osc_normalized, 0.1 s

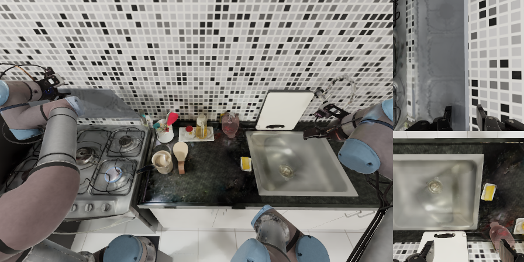R 373 -397 451, 45 0 -89, 0 100 1, 87. L 610 689 497, 82 0 -58, 58 0 82, 37. Camera -49 71 1006, 63 1 -78, 1 -100 0

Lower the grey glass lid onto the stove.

[0.000, 0.000, 0.000, 0.000, 0.000, 0.000, -1.00, -0.033, 0.000, -0.015, 0.000, 0.000, 0.000, 0.18]
